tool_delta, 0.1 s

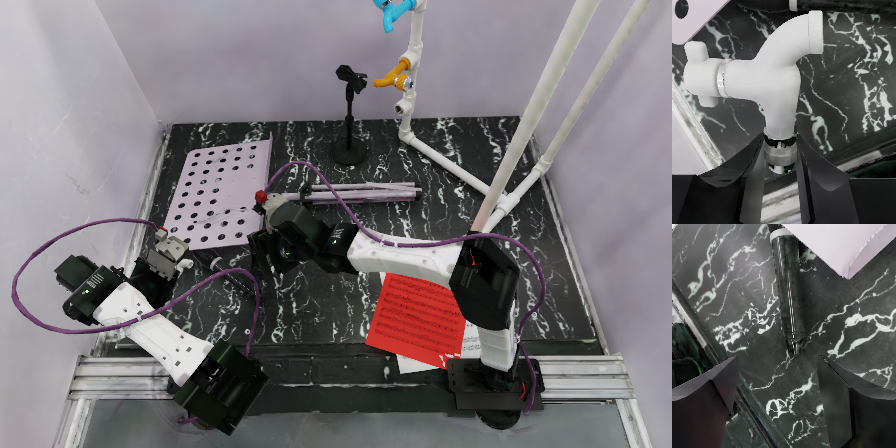R -175 804 389, -76 58 29, 59 41 70, 60. L -375 802 324, 16 78 61, 85 21 -48, 19. Camera 949, -2 86 52, 100 2 0

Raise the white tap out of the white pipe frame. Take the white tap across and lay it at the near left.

R505496510490506486501 L463499502496487505481
